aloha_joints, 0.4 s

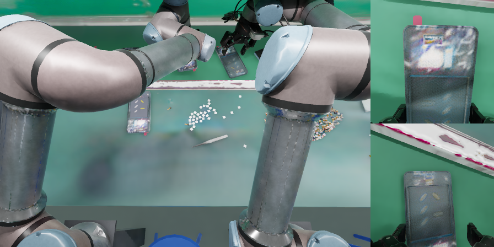R joints 84 -42 67 -104 -78 -22, 742 -195 41, -14 23 -96, -25 93 26, 88. L joints 59 -43 73 -133 -88 -38, 766 13 43, 21 -8 -97, -13 98 -11, 87. Camera 73 0 780, 42 1 -91, 1 -100 -1
[1.028, -0.745, 1.275, -2.317, -1.535, -0.669, 0.99, 1.460, -0.741, 1.165, -1.821, -1.357, -0.387, 1.00]

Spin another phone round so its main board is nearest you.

[1.016, -0.726, 1.258, -2.292, -1.495, -0.606, 0.79, 1.472, -0.762, 1.220, -1.908, -1.396, -0.396, 1.00]
